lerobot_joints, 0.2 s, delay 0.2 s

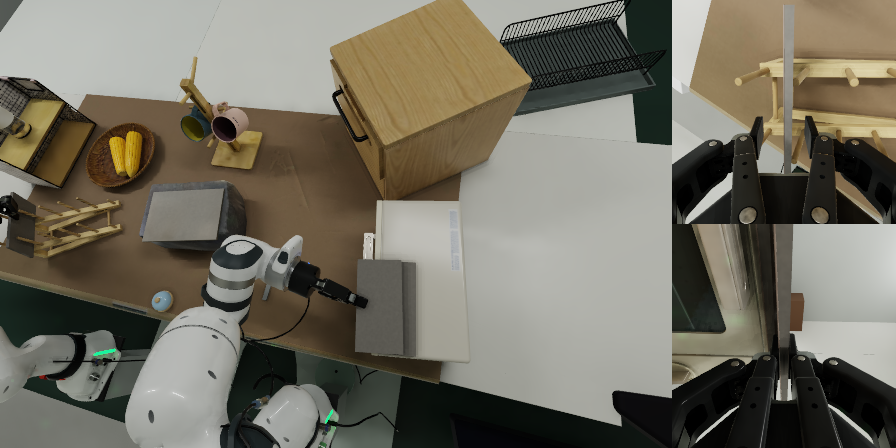R joints 63 -11 -40 -148 -64 64 57, 314 -521 218, -19 -98 -2, 1 -2 100, 9. L joints -32 -31 42 -135 36 101 -32, 360 596 177, -14 24 -96, 48 -84 -28, 42. Camera 255 -583 921, 30 20 -93, 20 -97 -15
{"right_j1.pos": 63.0, "right_j2.pos": -10.6, "right_j3.pos": -40.2, "right_j4.pos": -147.7, "right_j5.pos": -63.7, "right_j6.pos": 64.4, "right_j7.pos": 56.6, "right_grip.pos": 11, "left_j1.pos": -31.7, "left_j2.pos": -31.1, "left_j3.pos": 42.4, "left_j4.pos": -135.0, "left_j5.pos": 35.9, "left_j6.pos": 100.7, "left_j7.pos": -31.8, "left_grip.pos": 48}

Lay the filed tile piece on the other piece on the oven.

{"right_j1.pos": 63.1, "right_j2.pos": -7.8, "right_j3.pos": -40.5, "right_j4.pos": -146.5, "right_j5.pos": -62.1, "right_j6.pos": 64.4, "right_j7.pos": 57.7, "right_grip.pos": 0, "left_j1.pos": -31.6, "left_j2.pos": -31.2, "left_j3.pos": 43.2, "left_j4.pos": -136.7, "left_j5.pos": 36.8, "left_j6.pos": 103.1, "left_j7.pos": -32.3, "left_grip.pos": 48}
